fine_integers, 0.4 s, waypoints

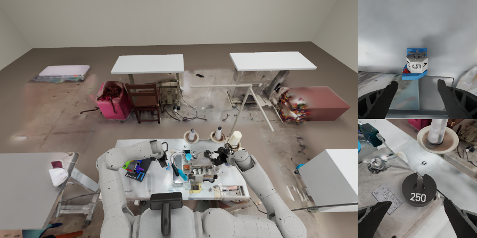R 415 -296 258, 52 48 -71, 67 -74 0, 69. L 450 41 100, 2 -26 -97, 100 8 0, 55. Camera -71 -56 1216, 66 -2 -75, -5 -100 -2
41480,-29571,25797,-24927,-9622,-10314,6911,45017,4091,9992,19963,21564,-2633,5535

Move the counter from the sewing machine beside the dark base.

41484,-29570,25801,-24929,-9619,-10315,7026,44897,3126,6051,19976,21574,-2659,5656
